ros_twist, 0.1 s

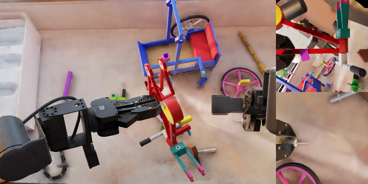R 375 -273 17, 0 -7 -100, 100 -6 0, 17. L 363 -5 230, 31 -91 -28, 71 42 -56, 12. Camera 159 0 909, 32 6 -94, 2 -100 -6

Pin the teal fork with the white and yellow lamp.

right_twist: {linear: {x: 0.009, y: 0.002, z: 0.009}, angular: {x: -0.01, y: 0.00, z: -0.05}}
right_gripper: {position: 0.000}
left_twist: {linear: {x: 0.000, y: 0.000, z: 0.000}, angular: {x: 0.00, y: 0.00, z: 0.00}}
left_gripper: {position: 0.000}
